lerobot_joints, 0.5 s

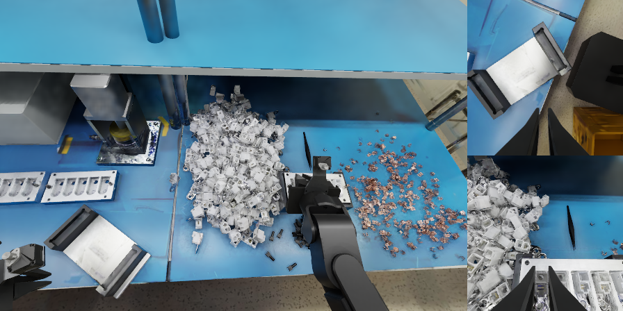R joints -34 23 31 -70 -30 -22 37, 635 -282 89, 83 -9 -55, -7 -100 6, 13. L joints 56 -47 -65 88 67 -34 -68, 452 205 133, 11 -32 -94, -94 -34 0, 9. Camera 432 -68 553, 50 -10 -86, -7 -99 8
{"right_j1.pos": -34.4, "right_j2.pos": 23.2, "right_j3.pos": 30.9, "right_j4.pos": -69.8, "right_j5.pos": -30.2, "right_j6.pos": -21.6, "right_j7.pos": 37.3, "right_grip.pos": 13, "left_j1.pos": 55.9, "left_j2.pos": -47.2, "left_j3.pos": -65.0, "left_j4.pos": 88.1, "left_j5.pos": 66.6, "left_j6.pos": -33.7, "left_j7.pos": -67.8, "left_grip.pos": 9}

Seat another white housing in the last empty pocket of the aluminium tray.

{"right_j1.pos": -33.9, "right_j2.pos": 22.9, "right_j3.pos": 31.0, "right_j4.pos": -70.2, "right_j5.pos": -29.9, "right_j6.pos": -22.0, "right_j7.pos": 37.2, "right_grip.pos": 0, "left_j1.pos": 55.9, "left_j2.pos": -47.2, "left_j3.pos": -65.0, "left_j4.pos": 88.1, "left_j5.pos": 66.6, "left_j6.pos": -33.7, "left_j7.pos": -67.8, "left_grip.pos": 9}
